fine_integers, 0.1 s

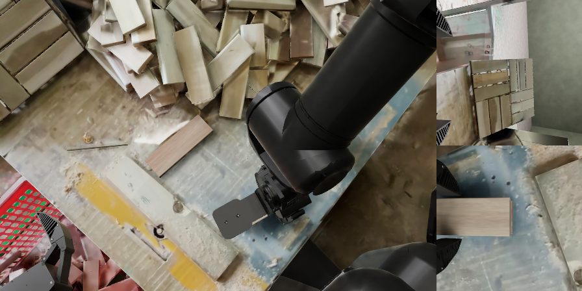R 221 -133 38, 0 0 -100, 97 -24 0, 55. L 473 221 175, 95 -17 -25, -17 -99 0, 94. Camera 221 12 825, 18 -17 -97, -69 -73 0
22055,-13328,3839,24666,19381,9,5476,47331,22062,17531,23965,-2014,18503,9440

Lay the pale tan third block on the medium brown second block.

22096,-13324,3817,24664,19372,21,6032,47331,22062,17531,23965,-2014,18503,9440
